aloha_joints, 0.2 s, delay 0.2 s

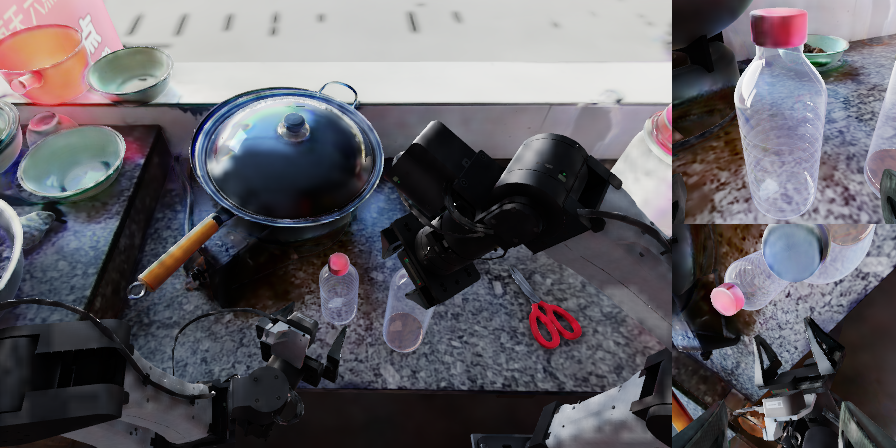R joints 55 86 108 -90 0 112, 169 -65 315, 22 33 -92, -79 -49 -37, 55. L joints -78 85 8 62 -52 -11, 188 59 119, 89 -42 -15, -43 -90 0, 97. Camera -116 9 791, 60 2 -80, 2 -100 -1
[-1.368, 1.483, 0.147, 1.087, -0.908, -0.195, 0.99, 0.969, 1.496, 1.891, -1.563, 0.002, 1.951, 0.56]

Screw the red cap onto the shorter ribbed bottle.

done
